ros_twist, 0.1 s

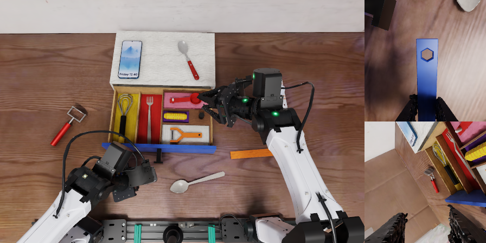R 351 -91 229, 36 79 -50, -49 -29 -82, 37. L 150 120 77, 9 -29 -95, -96 -27 -1, 15. Camera 75 -21 866, 32 -1 -95, -1 -100 1

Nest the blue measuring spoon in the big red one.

right_twist: {linear: {x: 0.004, y: 0.045, z: 0.009}, angular: {x: 0.24, y: -0.51, z: 0.24}}
right_gripper: {position: 0.038}
left_twist: {linear: {x: 0.073, y: -0.071, z: 0.076}, angular: {x: -0.83, y: 0.13, z: 1.20}}
left_gripper: {position: 0.000}
